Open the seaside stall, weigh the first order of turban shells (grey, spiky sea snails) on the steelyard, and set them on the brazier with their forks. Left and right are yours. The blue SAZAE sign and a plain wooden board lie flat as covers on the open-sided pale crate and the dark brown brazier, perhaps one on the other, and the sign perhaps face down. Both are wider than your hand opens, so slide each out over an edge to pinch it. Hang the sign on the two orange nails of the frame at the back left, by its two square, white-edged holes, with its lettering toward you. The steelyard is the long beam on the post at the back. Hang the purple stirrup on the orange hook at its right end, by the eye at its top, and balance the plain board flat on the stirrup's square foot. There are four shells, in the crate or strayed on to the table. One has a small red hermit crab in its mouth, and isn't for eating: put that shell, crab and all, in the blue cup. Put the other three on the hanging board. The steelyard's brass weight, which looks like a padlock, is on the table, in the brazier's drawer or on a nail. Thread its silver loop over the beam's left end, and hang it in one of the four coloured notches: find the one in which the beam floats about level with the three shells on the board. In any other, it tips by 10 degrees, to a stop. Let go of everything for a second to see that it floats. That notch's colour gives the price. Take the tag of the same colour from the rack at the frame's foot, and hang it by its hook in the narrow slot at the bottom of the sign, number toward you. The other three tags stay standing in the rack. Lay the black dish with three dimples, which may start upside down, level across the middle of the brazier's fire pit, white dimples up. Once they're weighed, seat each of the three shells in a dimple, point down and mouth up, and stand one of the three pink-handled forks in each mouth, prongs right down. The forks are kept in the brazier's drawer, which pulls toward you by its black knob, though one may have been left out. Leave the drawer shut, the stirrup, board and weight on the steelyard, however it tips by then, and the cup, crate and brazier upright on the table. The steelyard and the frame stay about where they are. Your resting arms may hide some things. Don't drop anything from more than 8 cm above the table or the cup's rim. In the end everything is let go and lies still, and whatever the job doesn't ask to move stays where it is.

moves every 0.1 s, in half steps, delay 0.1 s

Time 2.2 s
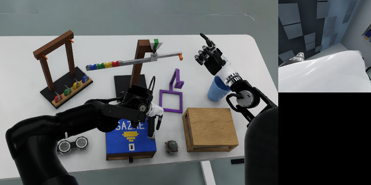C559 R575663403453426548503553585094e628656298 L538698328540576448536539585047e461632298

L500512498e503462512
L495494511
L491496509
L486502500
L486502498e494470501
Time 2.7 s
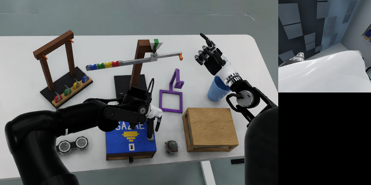C559 R575663403453426548503553585094e628656298 L537700328540575448536539585046e461627299

L484502498e494464503
L487492508
L485496506
L486500500
L484500500e494476499
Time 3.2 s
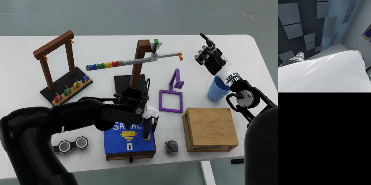C559 R575663403453426548503553585094e628656298 L535700328540575448536539585046e459623299

L484502498e496472500
L485494504
L486496502
L484498500
L484500500
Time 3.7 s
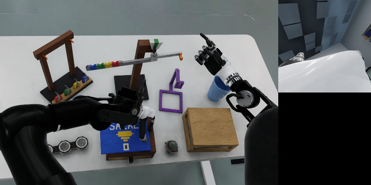C559 R575663403453426548503553585094e628656298 L532700328540575448536539585046e458620299

L484500498e496480500
L484502498e496476500
L485494504
L488496503
L492494499
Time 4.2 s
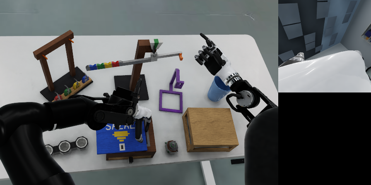C559 R575663403453426548503553585094e628656298 L529700327540575448536539585046e457617298

L496490500
L498488500
L498486502
L498488500e502476500
L498494500e504480502
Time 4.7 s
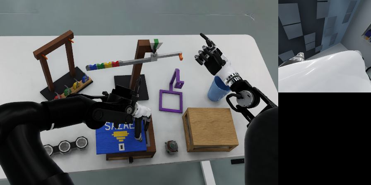C559 R575663403453426548503553585094e628656298 L528698327540575448536540584046e456615297

L500494504
hold
hold
hold
L486492496494496499500
L473484491488490501500
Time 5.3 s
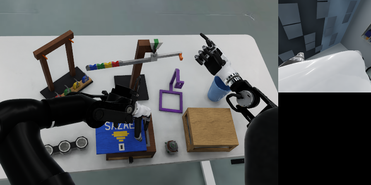C559 R575663403453426548503553585094e628656298 L527696326540574447535541584046e455612296

L441466487478476501500
L414450481468466500500
L394444481462456501500
L389446482460448501500e458446447
L395458485458440501495e470448452
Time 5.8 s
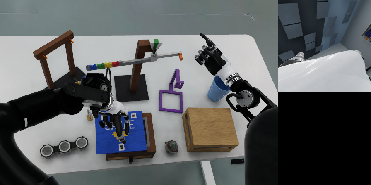C559 R575663403453426548503553585094e628656298 L511687320556558440514564575046e447606289

L408460493458436499495
L422478494460434497500
L432494494462432497500
L446512497464428498500e509468495
L460518511468428496500
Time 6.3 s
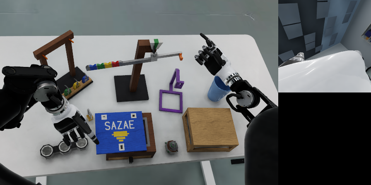C559 R575663403453426548503553585094e628656298 L490683316589534470477591535041e442599281

L478534517472430497495
L484556514472428497495
L499582510474430495500
L507600511476430495500e510544529
L510584501482450498500e516534532
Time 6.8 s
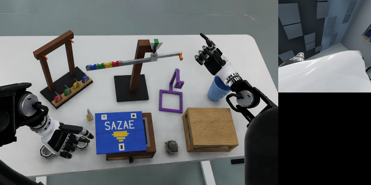C559 R575663403453426548503553585094e628656298 L487697323592528527472596496036e443601283

L510554499490474499500
L508524499494488497500
L501512494
L502504498
hold
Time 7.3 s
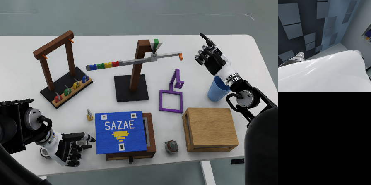C559 R575663403453426548503553585094e628656298 L488704323589529536474596488036e445605287

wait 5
L504500502
L508500503
L512500503
L512500501
L514498502e518490516
L514498504e522488519
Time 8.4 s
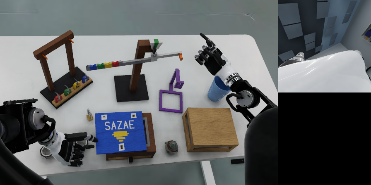C559 R575663403453426548503553585094e628656298 L490705323588529537474596487036e446605288

L519494506
L516496504
L512500501
L514498504
L516498504
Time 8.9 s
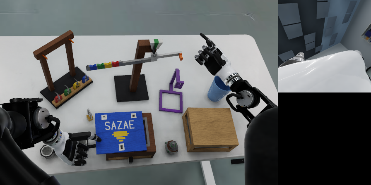C559 R575663403453426548503553585094e628656298 L493705324589529536474596488036e449604290

L512498503e518490514
L508498501e517490512
L508496501
L506496503
L502496500
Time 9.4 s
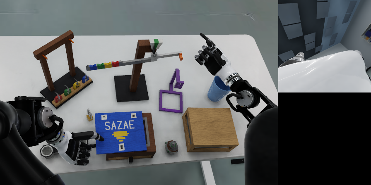C559 R575663403453426548503553585094e628656298 L495705324588529536473596488036e451604292

hold
hold
hold
hold
L500500500500500502467
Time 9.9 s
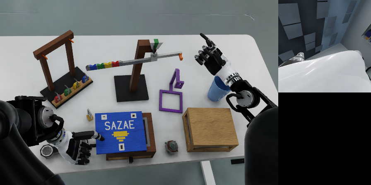C559 R575663403453426548503553585094e628656298 L495704324589529536474596488036e451603292

L500500500500500502467
L498500500500500500494
hold
L500502500
L500502500
